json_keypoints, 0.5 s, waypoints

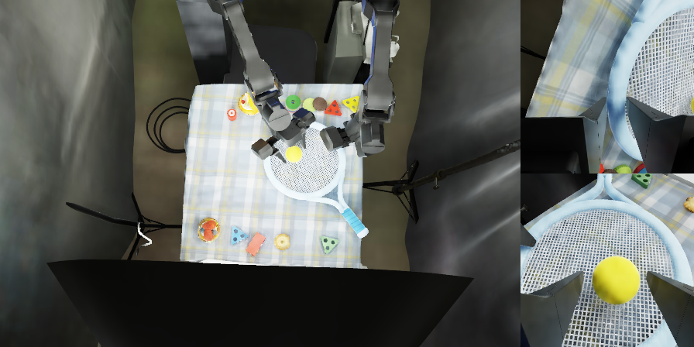R 553 71 58, 52 47 -72, 67 -74 1, 65. L 514 205 37, 22 -29 -93, 42 -83 36, 18. Camera 935 6 1393, -23 -2 -97, -7 100 0
{"right": {"points": [491.5, 15.6, 144.1, 524.6, 103.0, 57.5, 582.1, 39.9, 58.0]}, "left": {"points": [487.2, 240.2, 149.2, 521.5, 189.3, 44.3, 505.5, 221.2, 30.6]}}

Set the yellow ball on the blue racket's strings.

{"right": {"points": [466.5, -6.5, 197.3, 496.5, 84.1, 110.8, 559.7, 14.9, 110.9]}, "left": {"points": [487.2, 240.6, 134.8, 517.9, 197.0, 26.8, 509.3, 213.6, 19.5]}}
